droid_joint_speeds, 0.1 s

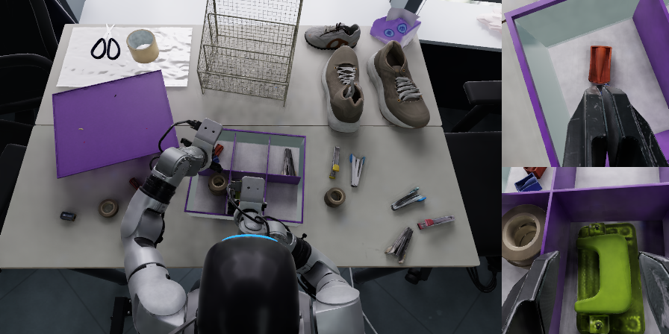R joints -38 -8 43 -21 75 30 -87, 288 16 55, 76 11 -64, -3 -98 -20, 50. L joints -67 37 -30 18 -63 71 15, 401 105 57, 56 -19 -81, -41 -91 -8, 0. Camera -2 7 851, 41 -1 -91, 1 -100 1

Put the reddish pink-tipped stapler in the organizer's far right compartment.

[0.00, 0.00, -0.01, -0.02, 0.01, 0.02, -0.02, 0.39, 0.00, 0.00, 0.00, 0.00, 0.00, 0.00, 0.00, 1.00]
